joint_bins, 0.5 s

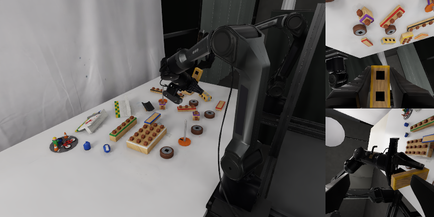R joints 11 85 -56 85 66 -32, 285 -44 306, 19 95 -24, 17 -27 -95, 100. L joints -18 99 -61 -70 57 -52, 293 8 189, 3 -83 -55, 95 -14 27, 30. Camera -47 715 497, 50 -73 -47, -83 -56 0

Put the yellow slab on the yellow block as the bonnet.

128 128 128 128 128 128 255 137 116 141 84 137 129 0
